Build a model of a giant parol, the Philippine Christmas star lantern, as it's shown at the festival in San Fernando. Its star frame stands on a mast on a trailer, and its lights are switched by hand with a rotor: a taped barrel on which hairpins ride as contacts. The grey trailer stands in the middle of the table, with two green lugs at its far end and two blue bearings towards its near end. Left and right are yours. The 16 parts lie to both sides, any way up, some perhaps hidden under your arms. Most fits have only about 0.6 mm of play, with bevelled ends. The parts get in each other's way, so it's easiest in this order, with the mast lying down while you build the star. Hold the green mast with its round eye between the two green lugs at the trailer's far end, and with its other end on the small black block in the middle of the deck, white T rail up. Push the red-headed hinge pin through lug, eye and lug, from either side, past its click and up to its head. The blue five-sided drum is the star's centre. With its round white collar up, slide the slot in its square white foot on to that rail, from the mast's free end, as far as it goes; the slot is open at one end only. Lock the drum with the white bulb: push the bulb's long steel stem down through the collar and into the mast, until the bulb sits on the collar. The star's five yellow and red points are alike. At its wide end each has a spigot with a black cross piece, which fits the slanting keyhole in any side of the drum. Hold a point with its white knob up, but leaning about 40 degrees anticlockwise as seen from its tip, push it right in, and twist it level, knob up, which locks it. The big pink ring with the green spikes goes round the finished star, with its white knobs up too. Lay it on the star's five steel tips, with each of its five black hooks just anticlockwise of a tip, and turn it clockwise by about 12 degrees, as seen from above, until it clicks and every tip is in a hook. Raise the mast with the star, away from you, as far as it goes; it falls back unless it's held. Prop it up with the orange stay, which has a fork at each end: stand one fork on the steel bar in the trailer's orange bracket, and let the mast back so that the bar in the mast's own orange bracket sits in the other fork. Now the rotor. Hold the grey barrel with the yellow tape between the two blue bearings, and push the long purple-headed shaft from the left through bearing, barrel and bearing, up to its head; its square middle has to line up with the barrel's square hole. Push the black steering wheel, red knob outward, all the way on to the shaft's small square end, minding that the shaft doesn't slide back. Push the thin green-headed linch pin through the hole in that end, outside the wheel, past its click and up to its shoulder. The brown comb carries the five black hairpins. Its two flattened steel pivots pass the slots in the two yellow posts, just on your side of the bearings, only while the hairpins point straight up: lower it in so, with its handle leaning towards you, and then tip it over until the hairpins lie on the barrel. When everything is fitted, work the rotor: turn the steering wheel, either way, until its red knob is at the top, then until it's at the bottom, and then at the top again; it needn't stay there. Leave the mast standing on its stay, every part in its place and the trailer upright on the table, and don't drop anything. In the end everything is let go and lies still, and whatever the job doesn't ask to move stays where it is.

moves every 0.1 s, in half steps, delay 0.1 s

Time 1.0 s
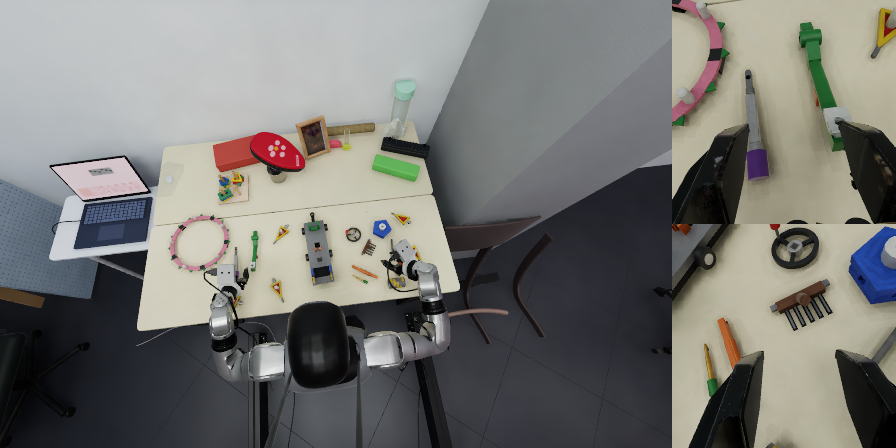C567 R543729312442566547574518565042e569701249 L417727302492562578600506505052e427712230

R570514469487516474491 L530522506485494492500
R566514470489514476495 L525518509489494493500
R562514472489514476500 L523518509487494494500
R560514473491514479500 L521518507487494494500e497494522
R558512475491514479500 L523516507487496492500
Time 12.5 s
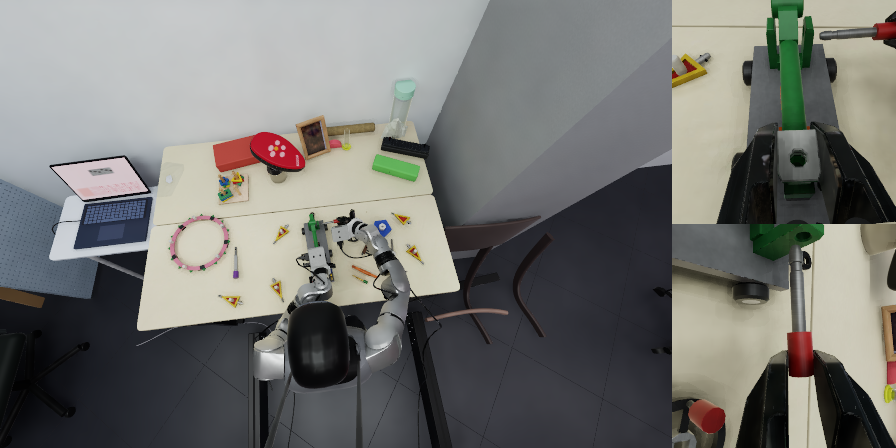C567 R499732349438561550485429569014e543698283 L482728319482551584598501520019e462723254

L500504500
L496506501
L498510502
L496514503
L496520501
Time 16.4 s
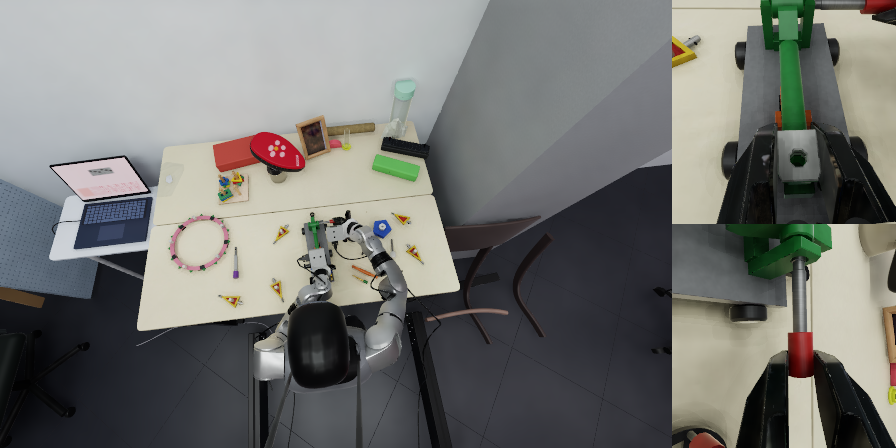C567 R495733348440561551489430570014e541699283 L482734319483552584598501519019e462724251

R469494492504494502490
R469494492504494502490
R463492491504492502490
R463492489504492502490
R461492489504492501490
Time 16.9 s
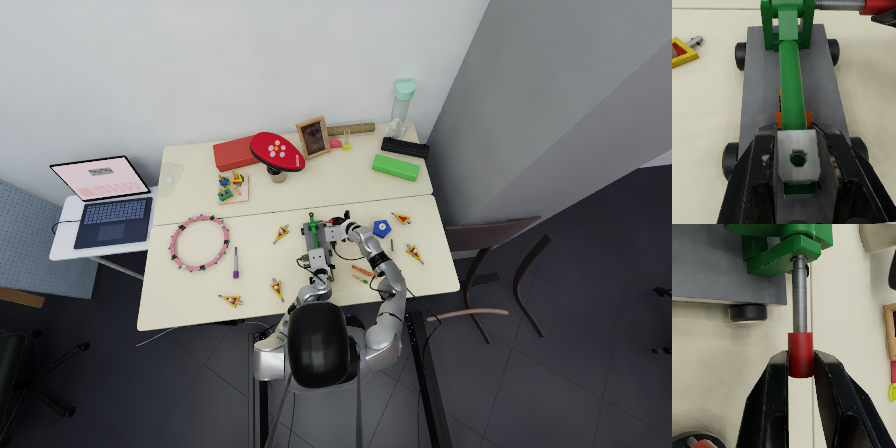C567 R494733349441561552490430570014e541699283 L482734319483552583598501520019e462724251

R457492489504492502490 L504502501
R457492487504490502490 L504502501
R453490486504488502490 L506502499
R452488484504488502490 L504500499
R454488484504488502490 L506500499
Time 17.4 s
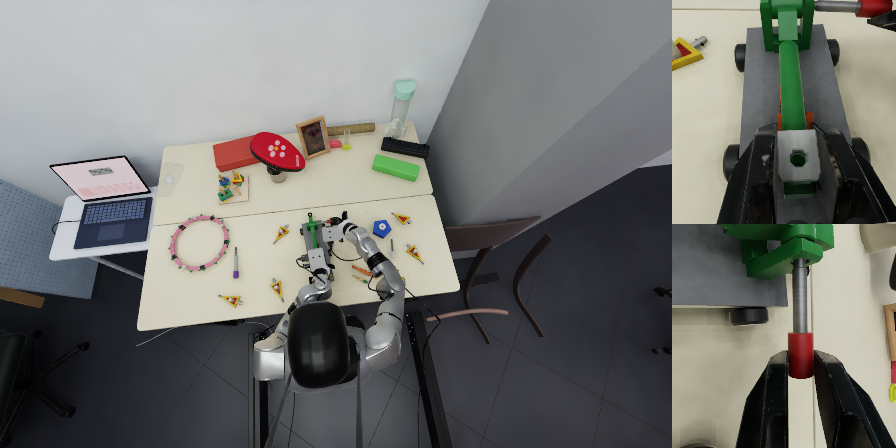C567 R492733349442562553490430570014e539700283 L481734319481552583598501521019e462724251

R454488484504488502490 L508500499
R461490487504488502490 L508500499
R463488487504488502490 L508500499
R463488487503488504490 L508500499
R471490488502488502490 L508500499
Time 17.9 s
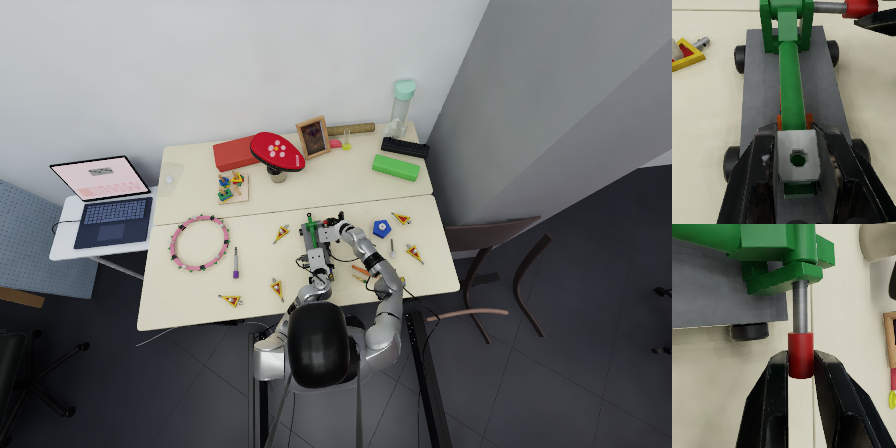C567 R489733348441561553490429570014e538700283 L481734319481552583598501522019e462724251

R475490489502490502490 L508500499
R477490489502490502490 L508500499
R477490489504490502490 L508500499
R479490491504490502490 L506500499
R487494494502494502490 L508500499
R495496495502496500490 L508500499
R498498498 L506500499
R502498498500498500490 L506500499
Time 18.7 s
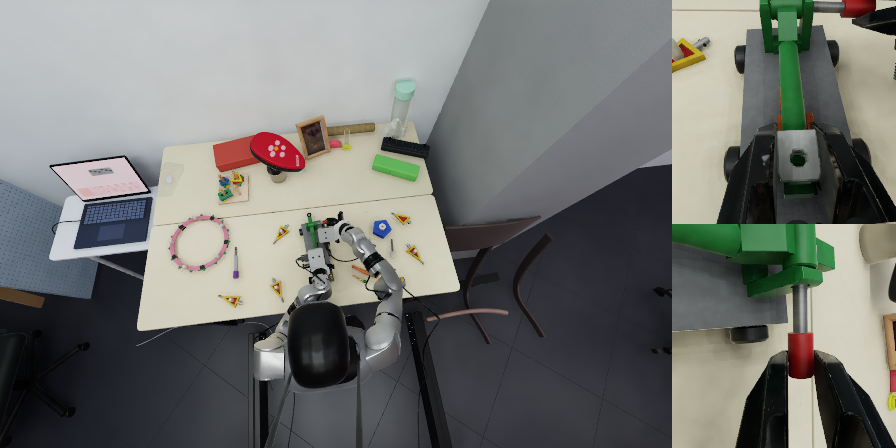C567 R489733348441561553489429570014e538700284 L481734319481552583598502521019e462724251

R504500501 L508500499
R506500501500500500490 L506500499
R512502502 L506500499
R510502501 L506500499
R508500501 L506502501
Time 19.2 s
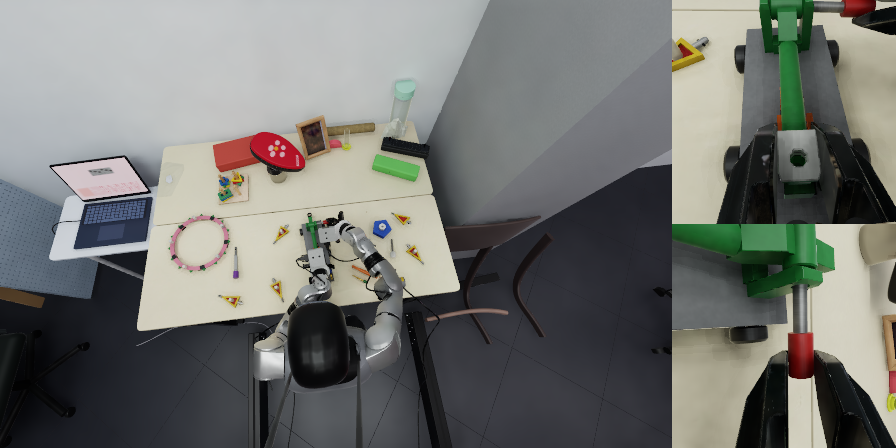C567 R489733348441561553489429569014e538700284 L481734319481552583598502521019e462724251

R508502501 L504500501
R506502501 L504500501
R506500501
R506502501
R506502501
R504502501
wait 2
R500496500501498494490
R496492498503496488490
R495494495503496488490
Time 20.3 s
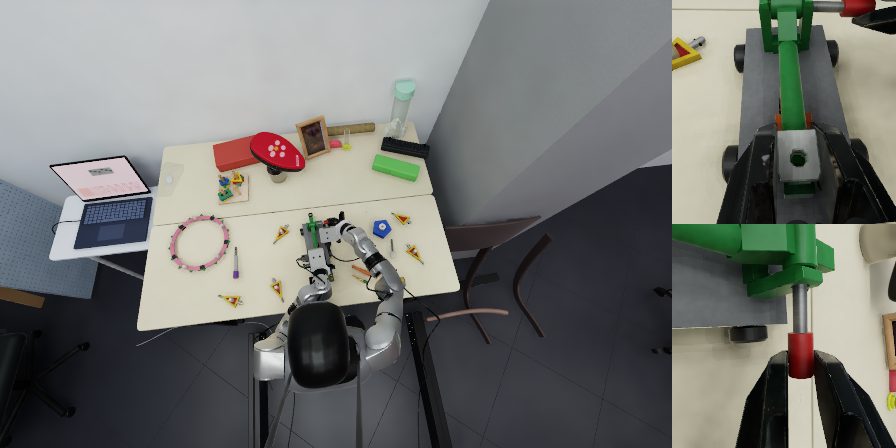C567 R490733348441561553488429570014e539700283 L482734319482552584598501520019e462724251

R491496495505496491490
R486498496503496494490
R484498496502496496490
R480498496
R480498496
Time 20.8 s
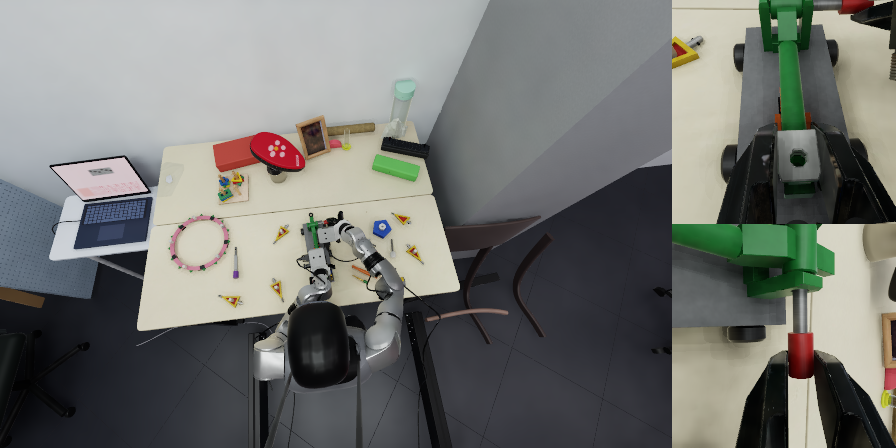C567 R489732348444563554485429568014e539699284 L482734319483552583598501520019e462724251

R480498496
R478498495
R480498497
R480498497
R478498497
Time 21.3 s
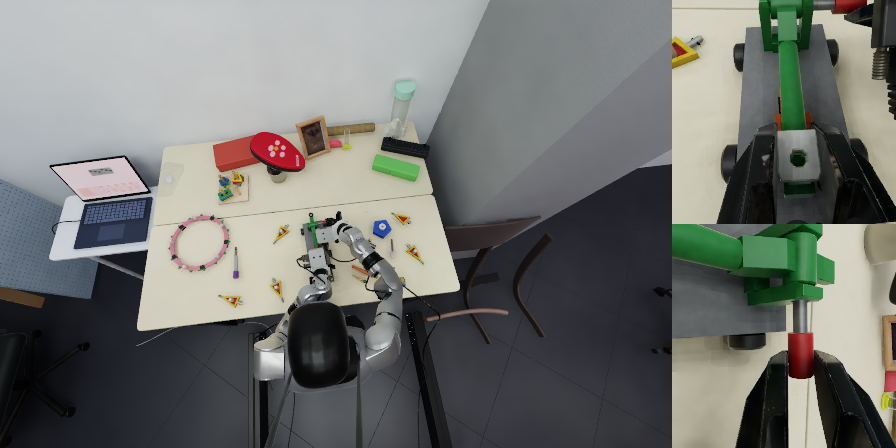C567 R488732347445564553484429569014e538699284 L482734319482552583598501520019e462724251

R478498497
R500500500500500500490
hold
R494500497
R492500497
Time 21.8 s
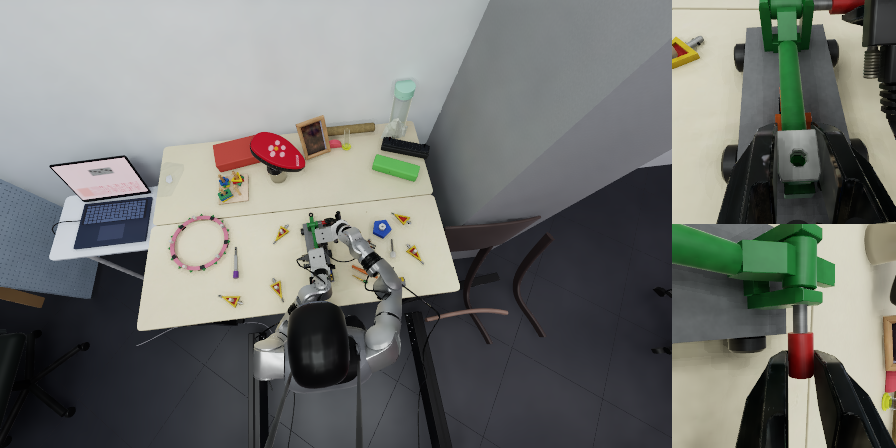C567 R488732347445564553484429569014e537699284 L482734319482552583598501520019e462724251

R492500497
R490500497
R490498497500496498490
R493500495
R493502495
R488500497
R486500496
R486500498
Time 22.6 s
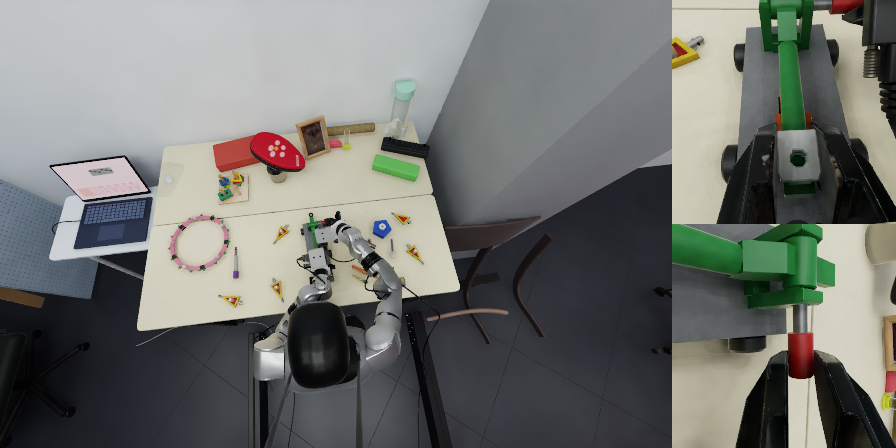C567 R488732347445564553484429569014e537699284 L482734319482552583598501520019e462724251

R482500498
R480500496
R476500495
R500500500500500500490
R500500500
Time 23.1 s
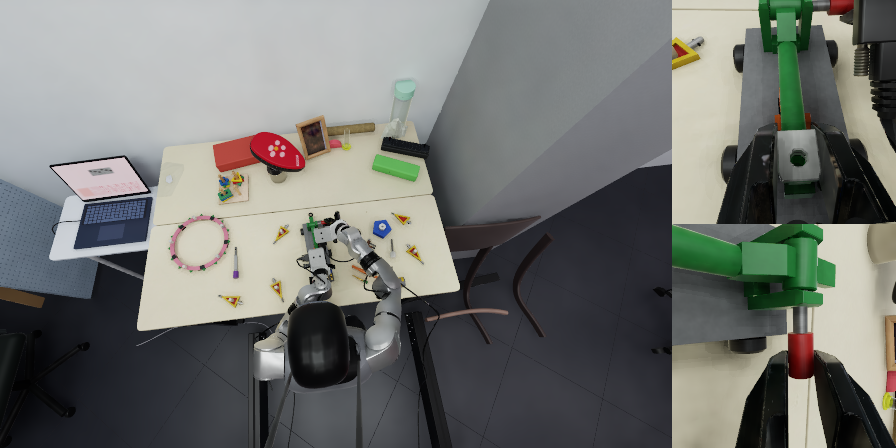C567 R487732347446565553484430570014e537699284 L482734319482552584598501520019e462724251

hold
hold
R496500498
R502502502
R505502505
R505502505
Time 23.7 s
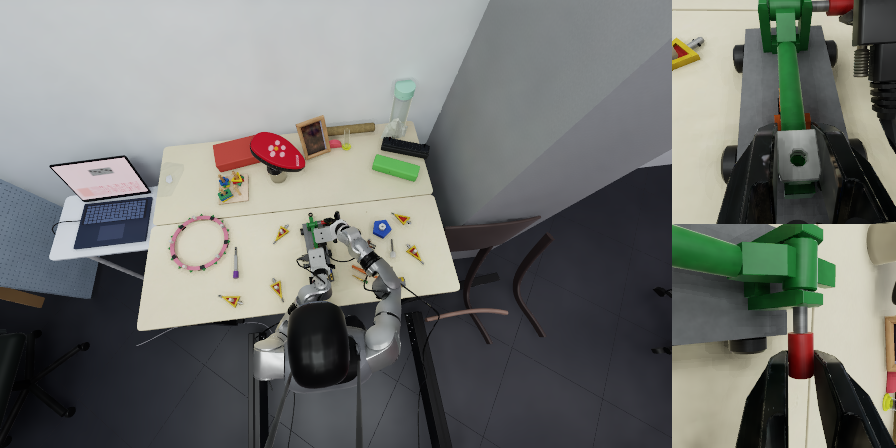C567 R487732347445565552483430569014e537699284 L482734319482552584598501520019e462724251

R511502505
R513502508501502496490
R509502505
R509502505
R509502505
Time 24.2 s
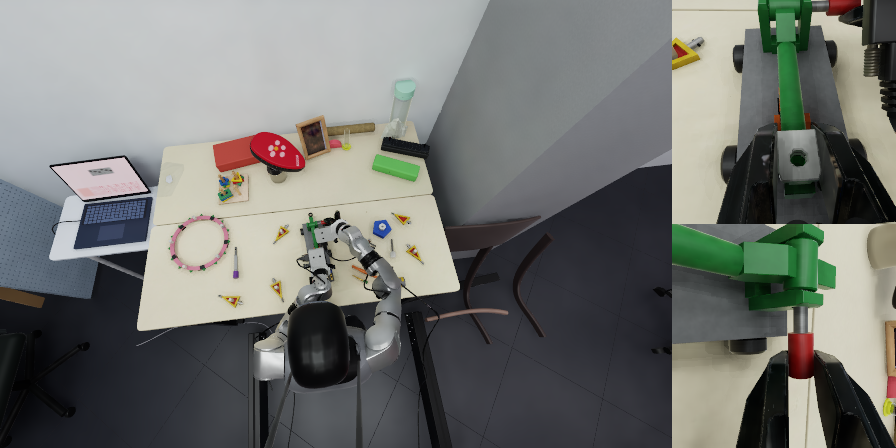C567 R487732347444565551483430569013e537699285 L482734319482552584598501520019e462724251

R509502505
R509502505
R509502505
R509502505
R509502505
R502500502
R496496499501504494490
R494498497503504494490
R496502498502504496490
R494502499
R494500501
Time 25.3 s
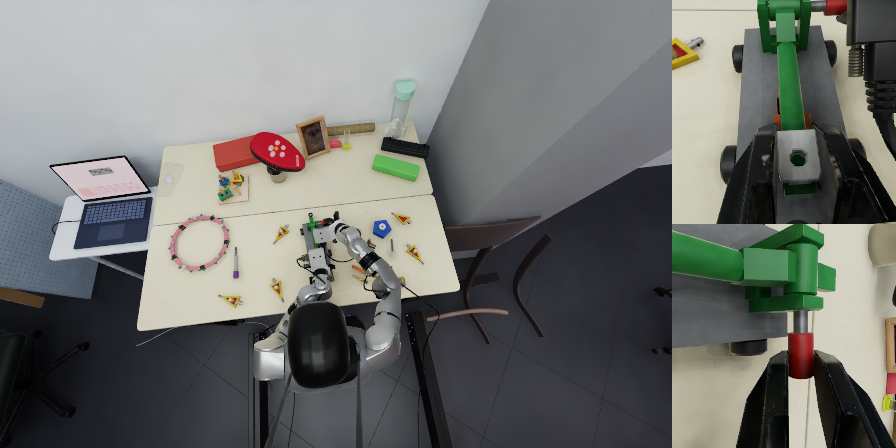C567 R487732347446566553483430569013e536699284 L482734319483552584598501520019e462724251

R494500501
R490500501
R488500500
R488500500
R488500500
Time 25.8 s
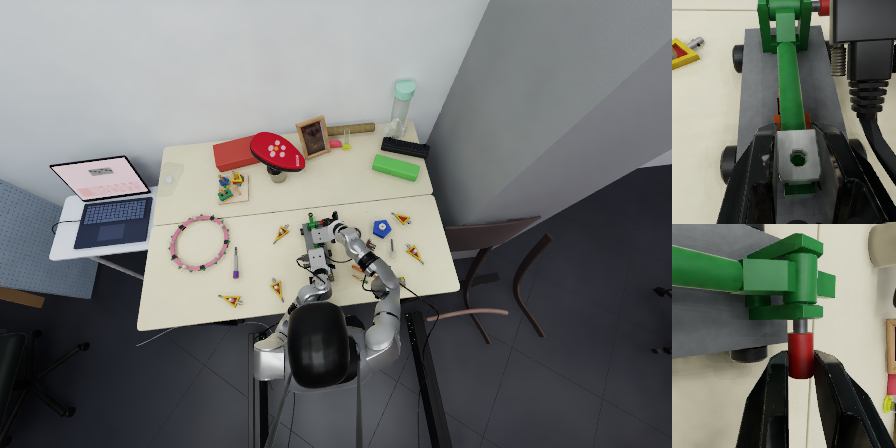C567 R486732347446566553483430570014e536699285 L482734319483552584598501520019e462724251

R488500500
R490500501
R494500501
R498500504
hold
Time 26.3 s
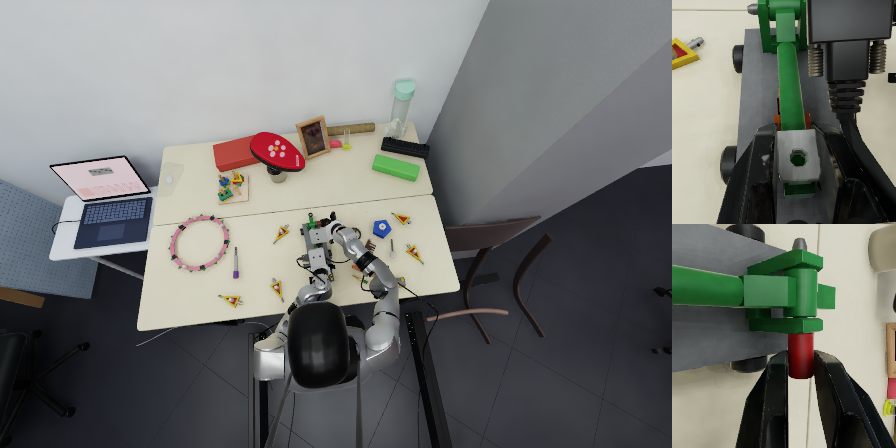C567 R484732347446566553483431570014e534699285 L482734319483552584598501520019e462724251

hold
hold
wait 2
R498500502502502498520 L500502498500500502520
R498500502502502498520 L500502498500500502520
R501500504502502496515 L494500499502496502515
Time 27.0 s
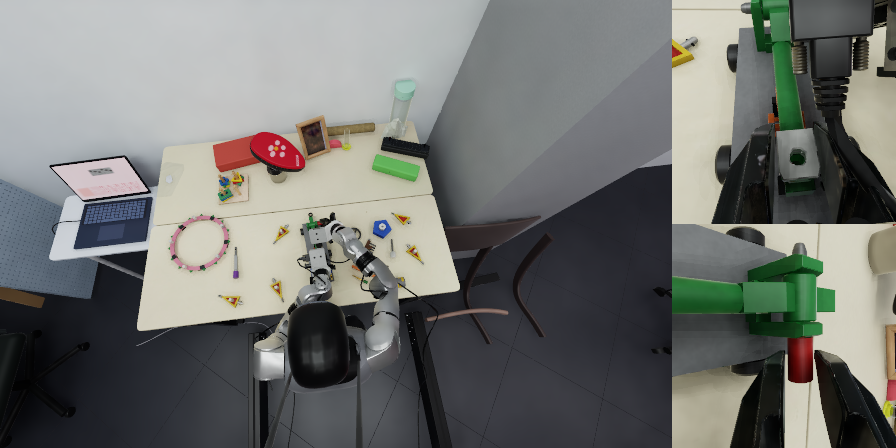C567 R483732346445566552483430570024e534699285 L484734319485552584599500517029e462724251

R509502507 L482500502502492502500
R509502507 L484500502502492502500
R509502505 L488500502500494502500
R507500505 L492500503
R506500503 L496500501
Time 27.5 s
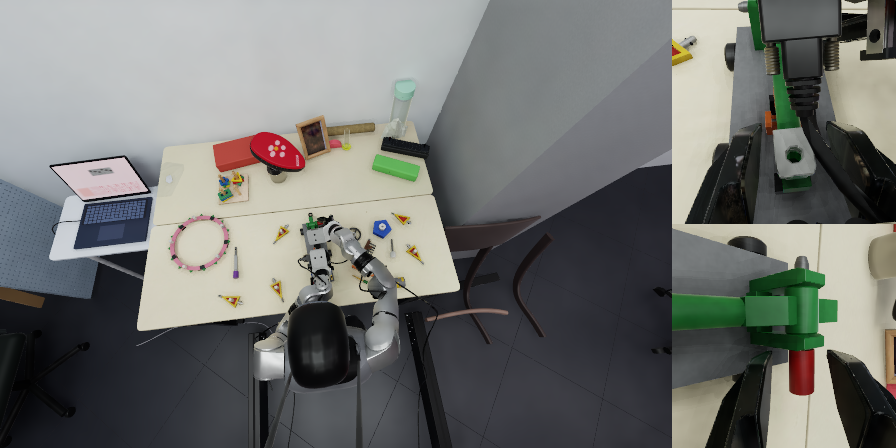C567 R482732346446566553482430569032e533699285 L483734319484552584598500519037e462724251

hold
hold
hold
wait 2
Re500500500 Le494500503
R516498498 L498482498
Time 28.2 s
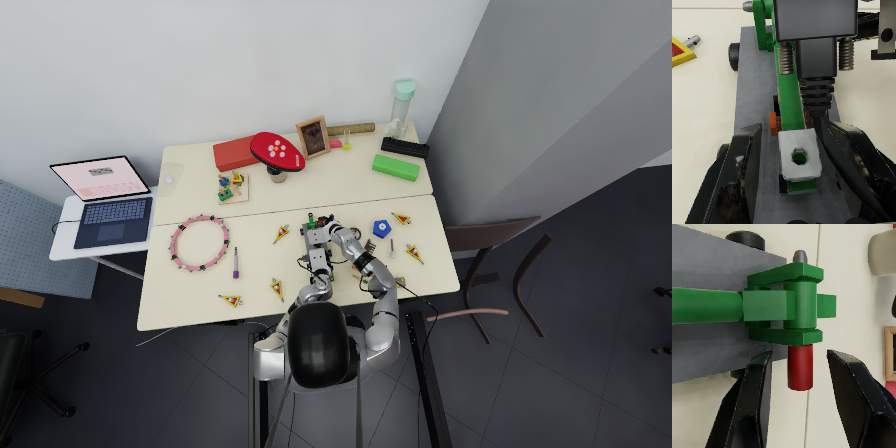C567 R483732346447566553482430569032e534699285 L482734319483552584598501519037e462724251

R516498498e517502496 L500484498e495498507
R525494495500500502500 L499474496502500502500
R533490496499506510500 L492470501506508499500
R545486496498512516500 L488464502510516497500
R541488495497522524500 L477474507517528492500
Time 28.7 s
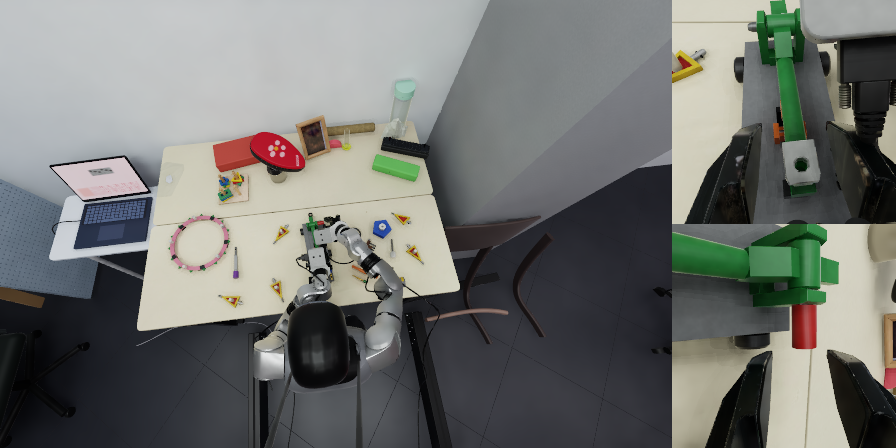C567 R489732346448565555484430569032e539700283 L482729319485550585598501517037e459723252

R537488497496530530500 L473486507519536490500
R534486500498534532500 L463494503517540490500
R538486501498536532500 L466488502518542486500
R542486499498536532500 L460484499518542486500
R544488500496536532500 L456480496518542486500
